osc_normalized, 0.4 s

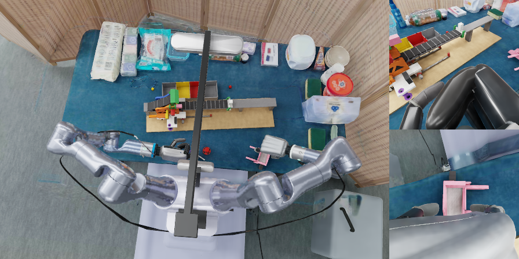R 216 -309 71, -22 4 -97, 25 97 -2, 53, tips -14 92 128, -23 140 135, -28 81 85, -45 82 78, -63 85 73. L 211 43 165, 70 -45 -56, -53 -85 2, 29, tips -4 92 121, 14 122 147, 16 84 79, 34 89 74, 51 87 66. Camera -70 -10 1304, 29 3 -96, 9 -100 0

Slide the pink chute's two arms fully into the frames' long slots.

[-0.020, -0.022, -0.057, -0.004, -0.010, 0.014, -0.14, 0.000, 0.000, 0.000, 0.000, 0.000, 0.000, 0.000, 0.000, 0.000, 0.000, 0.000, 0.000, 0.000, 0.000, 0.000, 0.000, 0.000, 0.000, 0.000, 0.000, 0.000, 0.33, 0.000, 0.000, 0.000, 0.000, 0.000, 0.000, 0.000, 0.000, 0.000, 0.000, 0.000, 0.000, 0.000, 0.000, 0.000]
